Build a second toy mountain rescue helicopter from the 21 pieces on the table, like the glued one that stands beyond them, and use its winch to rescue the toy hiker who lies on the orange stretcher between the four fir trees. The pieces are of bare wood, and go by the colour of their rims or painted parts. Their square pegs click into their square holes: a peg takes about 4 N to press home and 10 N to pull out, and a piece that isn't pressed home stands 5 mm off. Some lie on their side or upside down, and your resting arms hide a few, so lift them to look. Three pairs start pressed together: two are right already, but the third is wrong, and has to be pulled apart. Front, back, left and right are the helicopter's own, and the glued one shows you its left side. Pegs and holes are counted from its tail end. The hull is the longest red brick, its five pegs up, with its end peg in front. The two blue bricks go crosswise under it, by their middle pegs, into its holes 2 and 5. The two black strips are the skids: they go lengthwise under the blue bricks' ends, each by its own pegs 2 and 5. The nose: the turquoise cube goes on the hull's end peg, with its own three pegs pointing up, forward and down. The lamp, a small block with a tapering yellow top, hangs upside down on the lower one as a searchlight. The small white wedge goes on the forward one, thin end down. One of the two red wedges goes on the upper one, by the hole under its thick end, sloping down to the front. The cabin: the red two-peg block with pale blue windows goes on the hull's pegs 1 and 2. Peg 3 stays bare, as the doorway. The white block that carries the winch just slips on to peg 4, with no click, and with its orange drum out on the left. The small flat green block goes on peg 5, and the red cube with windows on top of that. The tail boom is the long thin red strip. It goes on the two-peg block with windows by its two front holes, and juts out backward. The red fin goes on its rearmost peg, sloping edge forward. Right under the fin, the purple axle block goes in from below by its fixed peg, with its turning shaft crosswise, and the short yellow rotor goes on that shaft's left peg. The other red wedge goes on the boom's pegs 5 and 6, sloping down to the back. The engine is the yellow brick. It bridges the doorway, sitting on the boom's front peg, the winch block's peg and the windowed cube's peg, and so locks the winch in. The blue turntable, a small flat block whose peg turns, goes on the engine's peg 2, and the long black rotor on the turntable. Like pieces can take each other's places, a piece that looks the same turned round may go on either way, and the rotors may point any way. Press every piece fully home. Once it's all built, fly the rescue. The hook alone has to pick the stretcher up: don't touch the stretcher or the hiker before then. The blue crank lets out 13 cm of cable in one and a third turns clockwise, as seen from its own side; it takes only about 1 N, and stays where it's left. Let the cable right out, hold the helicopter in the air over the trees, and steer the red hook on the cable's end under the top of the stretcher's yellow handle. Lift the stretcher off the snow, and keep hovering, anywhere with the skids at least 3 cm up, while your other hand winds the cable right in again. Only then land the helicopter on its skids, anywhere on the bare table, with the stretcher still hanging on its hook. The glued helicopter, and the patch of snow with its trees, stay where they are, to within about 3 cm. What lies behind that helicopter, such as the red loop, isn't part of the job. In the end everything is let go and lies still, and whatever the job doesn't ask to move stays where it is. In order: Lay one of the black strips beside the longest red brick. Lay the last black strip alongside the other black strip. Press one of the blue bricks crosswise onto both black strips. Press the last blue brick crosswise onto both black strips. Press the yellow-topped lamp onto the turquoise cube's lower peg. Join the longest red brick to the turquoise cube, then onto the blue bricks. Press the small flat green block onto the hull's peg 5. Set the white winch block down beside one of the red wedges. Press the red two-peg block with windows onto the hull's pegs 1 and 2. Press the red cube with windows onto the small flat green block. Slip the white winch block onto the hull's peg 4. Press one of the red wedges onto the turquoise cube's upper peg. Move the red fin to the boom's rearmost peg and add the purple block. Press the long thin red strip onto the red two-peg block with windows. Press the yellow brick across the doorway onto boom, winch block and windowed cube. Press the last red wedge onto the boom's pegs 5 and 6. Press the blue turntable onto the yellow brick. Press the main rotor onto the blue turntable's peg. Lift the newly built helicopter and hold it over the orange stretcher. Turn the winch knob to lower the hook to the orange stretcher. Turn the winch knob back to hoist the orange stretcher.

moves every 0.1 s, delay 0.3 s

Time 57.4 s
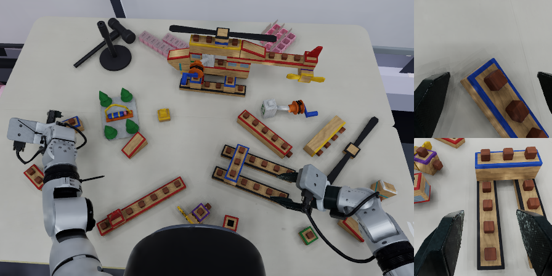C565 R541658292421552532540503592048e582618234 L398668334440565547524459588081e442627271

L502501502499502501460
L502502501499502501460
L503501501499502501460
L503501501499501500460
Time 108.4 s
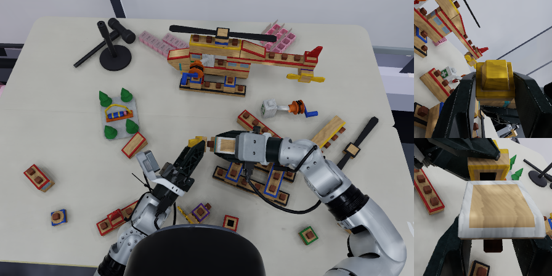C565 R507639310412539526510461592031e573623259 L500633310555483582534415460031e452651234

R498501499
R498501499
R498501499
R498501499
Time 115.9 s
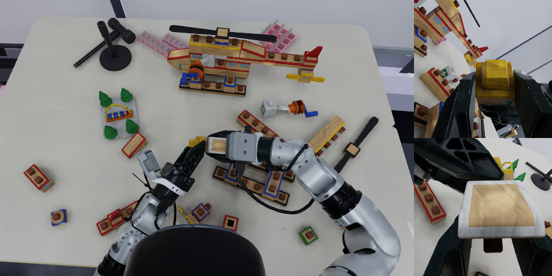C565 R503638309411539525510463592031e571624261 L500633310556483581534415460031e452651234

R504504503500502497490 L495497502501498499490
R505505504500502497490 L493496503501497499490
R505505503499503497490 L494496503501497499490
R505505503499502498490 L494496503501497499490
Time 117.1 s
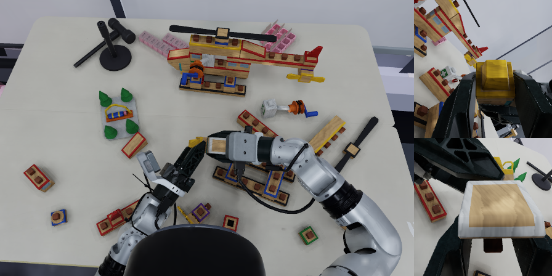C565 R503638309412540525509462592031e571623261 L500633310556483581534415459031e452651234

R501501501
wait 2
R504502501
R507503501
R510503502
R509503502 L498499501
R506504504499500498490 L497499502
R504506505497501496490 L496498502
R504506505497501496490 L495499503
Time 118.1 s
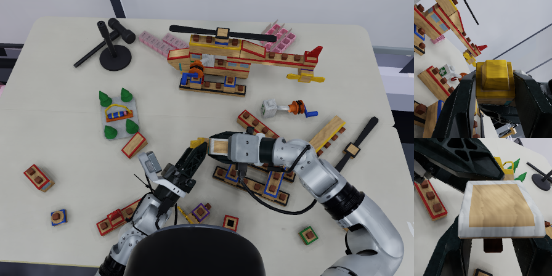C565 R504638309411539524508462592031e572623260 L501633309557483581533415459031e453651234

R504505504497502498490 L496499502
R504505504498502499490 L497499502
R504504503498502499490 L496499502
R505504504499502498490 L496498502
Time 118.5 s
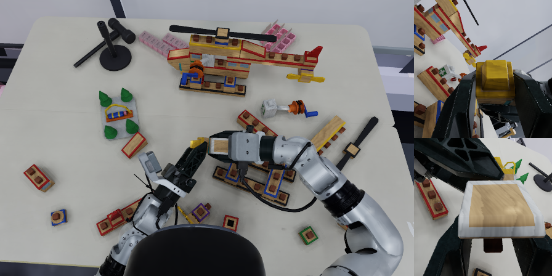C565 R504638309411540522506462592031e572623261 L501633309556483581533415459031e453651234

R505504503499502498490 L497498501
R505504503499502498490 L497498501
R504504503 L497498501
R504504503 L497498501
R505504503499502498490 L497498501
R509505504499502499490 L497498501
R513506504 L497498501
R513506503498501497490 L496498502
R511504503498501496490 L495497502
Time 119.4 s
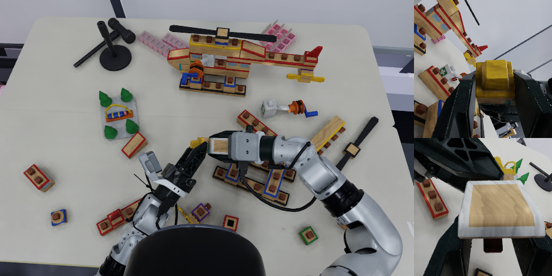C565 R504638309411540522506462592031e571623261 L501633309556483581533415460031e453651234

R508504504498502496490 L493496503
R507504505498503497490 L493497504
R507505505498503497490 L492497504
R506505505498503498490 L492497504
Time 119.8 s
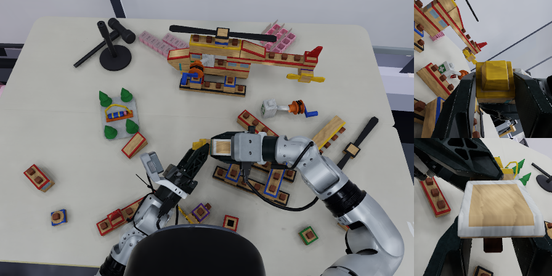C565 R505639308411541520504462593031e572623261 L502634309558484580533415459031e453651234

R505505504498503498490 L492497504
R505504504499503498490 L493497504
R504504504499503498490 L493497504
R503504504499503498490 L493497504
R503503504499502498490 L493497503501498499490
R502502503 L494497503
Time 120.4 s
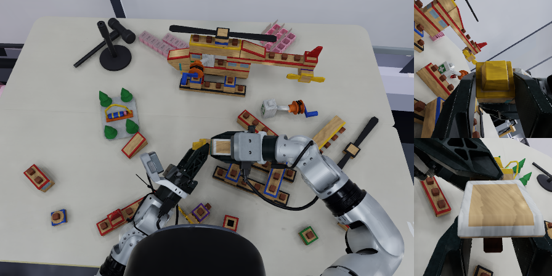C565 R505639308411541520503463593031e572623261 L502634309558484580533415459031e453651234

R503501502500502499490 L495498502500499499490
R503500501 L496498502
R503499503501502500490 L496498502
R503499505502502500490 L496498502
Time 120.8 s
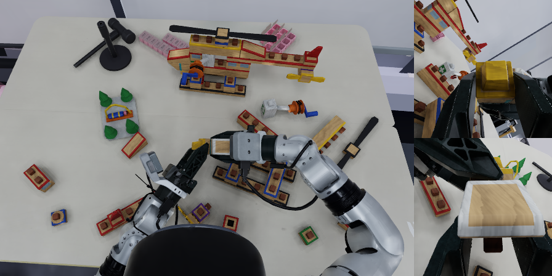C565 R505638309411542520503463593031e572622261 L502634309558484580533415459031e453651234

R503501506499502499490 L496498502
R503503506496501499490 L496498502
R503505505496501499490 L496498502
R503506504496501499490 L497498502
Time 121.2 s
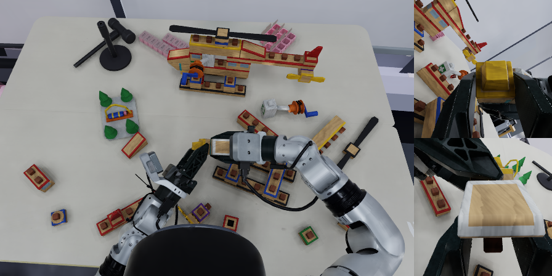C565 R505639308412542521504463593031e572622261 L502634309558484580533415459031e453651234

R503504502500503499490 L497498501
R504504500502503499490 L497497501
R504502499503504500490 L498497501
R504500499503503500490 L497496501
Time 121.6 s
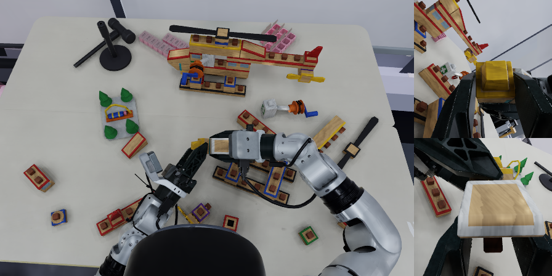C565 R504639309411542519502464593031e571623262 L501634309557484581533414460031e453651234

R504499501499502499490 L496496502
R505499503496500498490 L495496503
R504500504495500498490 L495497503
R503502505495500499490 L495497503
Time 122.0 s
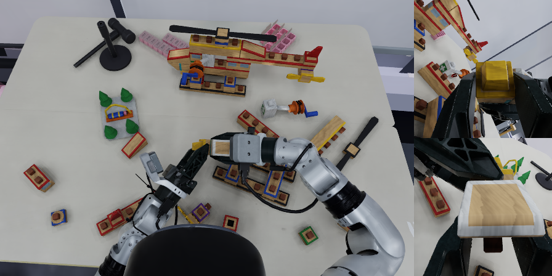C565 R505639308411541522506462592031e572623260 L502634309558485580533415459031e452651234

R503503504498501500490 L496499502
R502503503500502500490 L496499502
R503503502 L497498501
R503503502 L497498501
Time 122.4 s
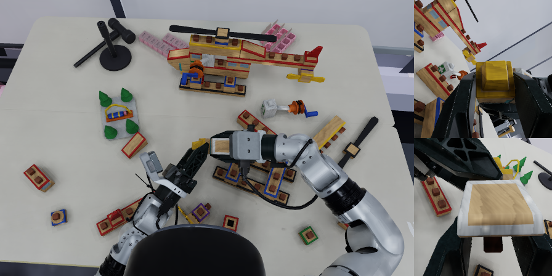C565 R505638309412543519503464593031e572622261 L502633309558484580532415459032e453651234

R503502502 L497498501
R504502503 L497498501
R504502503 L497498501
R503502503 L497498501
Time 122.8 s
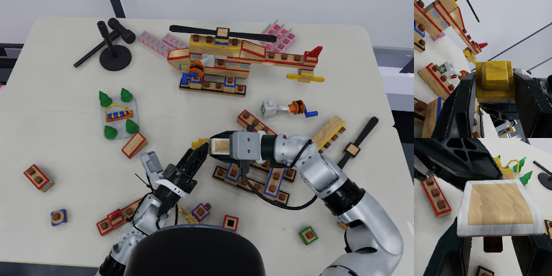C565 R505639309411542520504464593031e571622261 L502634309557484580533414460032e453651234

R503502502 L497498501
R503502502 L497498501
R497498500500500501490 L500500499500501501490
R492495498501499502490 L504501498500503501490
R489493497501498503490 L508503496499504501490
R486489495502496504490 L512504494498506501490
R486489493502495505490 L514505493498507501490
R486488492502495505490 L515506492498508502490
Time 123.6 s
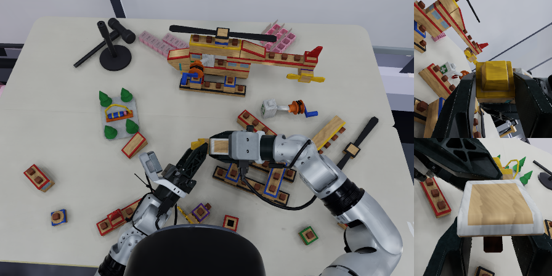C565 R504639309412542520505464593031e571623261 L501634309557484580533415460032e452651234

R487489492501497506490 L515506492498508502490
R487489491500498507490 L515506492498507502490
R487489491501497504490 L515506492498507501490
R488488492502494501490 L515505492498507501490
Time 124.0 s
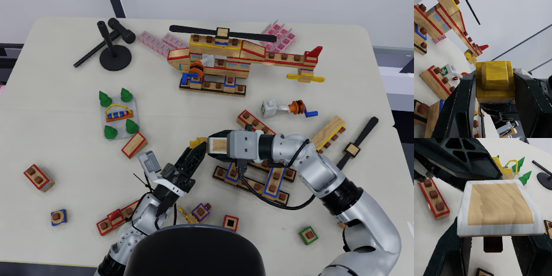C565 R504638309412542521505464593031e571623262 L501633310557484581534415460032e452651234

R487489492503491502490 L515506492498508501490
R488490492503489504490 L515507492497508502490
R488491492503491508490 L516508491497508502490
R487490492502493510490 L516507491498508502490
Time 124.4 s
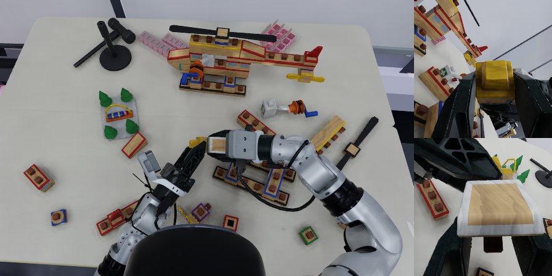C565 R503638309412543523507465593031e571622262 L500633310556483581533415459032e452651234

R488489492502495507490 L516506491498508502490
R488488492502496504490 L515505492498508502490
R494493495502498500490 L509502495500505501490
R498497498501500499490 L504499497500502500490
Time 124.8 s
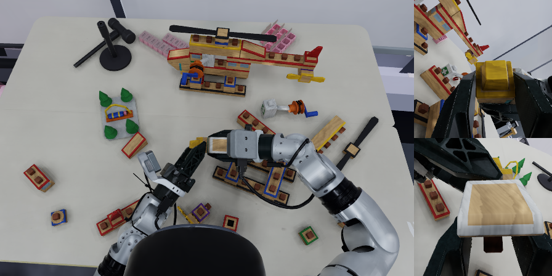C565 R503639309411541520505465593031e571623262 L500634310556484581534415460032e452651234

R500501500500500498490 L500498500501500499490
R500502501 L499498500
R502503502500501498490 L498496501501499500490
R504506503500502498490 L496496502502498499490
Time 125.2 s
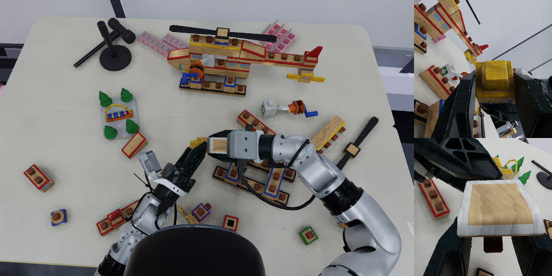C565 R504638309412542521505464593031e571623262 L501634310557484581533415460032e452651234

R505507503499502497490 L494495503502497499490
R507508505499503497490 L492493504502497499490
R507508504499503497490 L492494504502497499490
R506507504499503497490 L493494503502497498490
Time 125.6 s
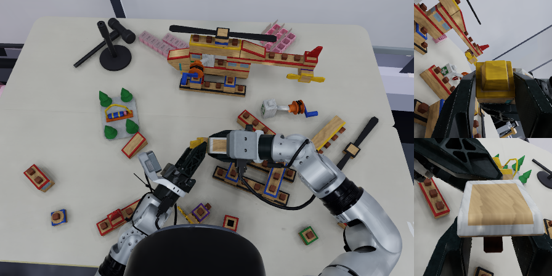C565 R504639309412543521505464593031e571622262 L501634310556484581534415460032e452651234

R505504502499502498490 L495495502502498498490
R503502501500501499490 L498496501501499499490
R502502501 L498496501
R502502501 L498496501
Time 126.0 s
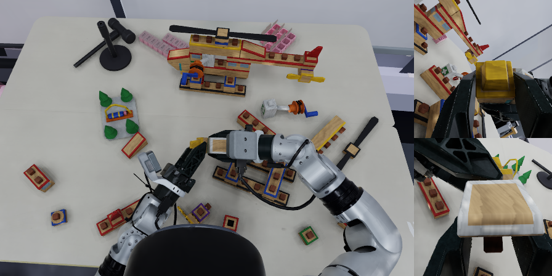C565 R504639309412543521505464593031e571622262 L501634310556484581534415460032e453651234

R503503501 L498496501
R503503502 L498496501
R503503502 L498496501
R503503502 L497496501
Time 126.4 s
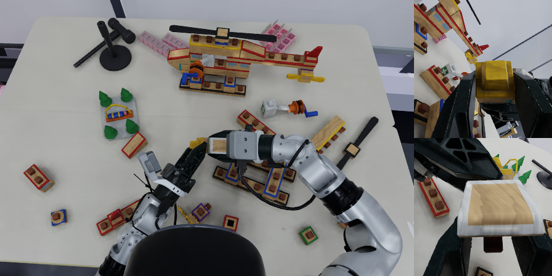C565 R504639309412543521505464593031e571622262 L501634310556484581534415460032e453651234

R503503502 L497496501
R503503502 L497496501
R503503502 L497496501
R501500502500501499490 L497496501
R498497502501500499490 L497496501
R498497502501500499518 L497496501
R499499502500500499518 L498497501
R500500501500500500516 L499498501
R497498498 L505499498
R497499497 L505499498
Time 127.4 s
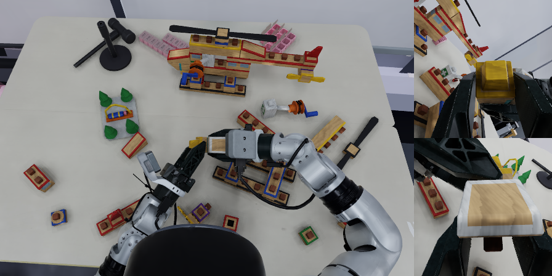C565 R504638310413544522505464593039e571622262 L500633310555483582534415460032e453651234

R497499497 L504498498
R497499498 L503498499
R504502499 L501498499
R511504500
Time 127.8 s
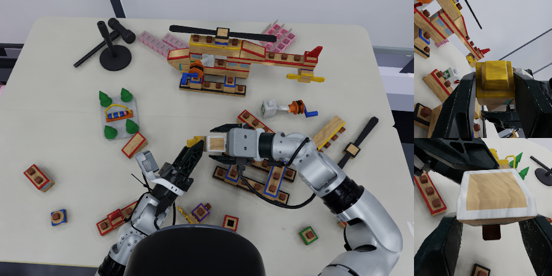C565 R504638310413544523506464593048e571622262 L499633310554484582534415460032e452651234

R520506502500501500500
R525506504
R528506510496507499507 L489496500
R530506516493512498507 L478493500
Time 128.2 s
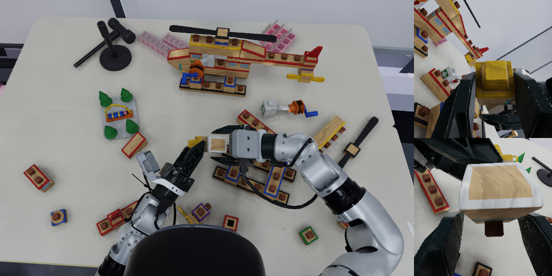C565 R506639310413544521505464593048e572622261 L500633310555483582534415460032e452651234

R528506520489516498500 L467489500499501500490
R525507521487518498500 L463488500
R523506521487520497500 L474491501
R523506521487520497500 L486494501
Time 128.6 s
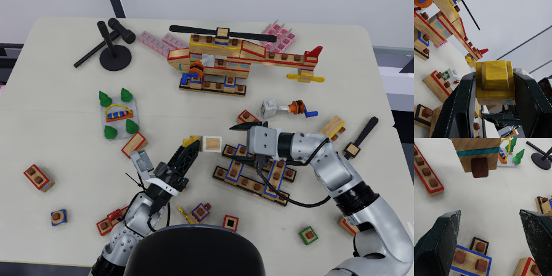C565 R516642313416547527512468594054e574621259 L496632310556483581535416459032e449650234

R523511521487520497500 L495498501
R523516521487520497500 L496499501
R522523520487520497500 L496501501
R522525519487520497500 L496501501
